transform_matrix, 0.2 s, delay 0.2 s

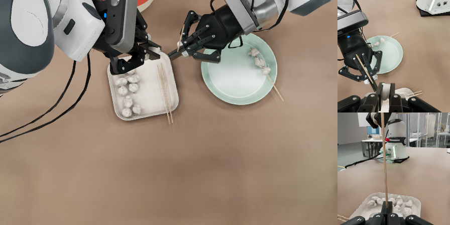R 274 -53 92, -47 86 -22, 88 48 -1, 3. L 235 -4 217, -5 -67 -74, -100 7 1, 12. Camera 1 -1 858, 19 -5 -98, 0 -100 5
right matrix: -0.098 0.878 -0.468 0.274 0.192 0.478 0.857 -0.053 0.977 -0.006 -0.215 0.092; gripper: 0.003
left matrix: -0.047 -0.998 -0.052 0.235 -0.743 0.069 -0.666 -0.004 0.668 0.007 -0.744 0.217; gripper: 0.012

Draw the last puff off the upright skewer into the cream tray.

right matrix: -0.048 0.901 -0.430 0.272 0.273 0.426 0.862 -0.057 0.961 -0.076 -0.267 0.096; gripper: 0.000
left matrix: -0.122 -0.989 -0.079 0.208 -0.797 0.145 -0.587 0.025 0.592 -0.008 -0.806 0.093; gripper: 0.002
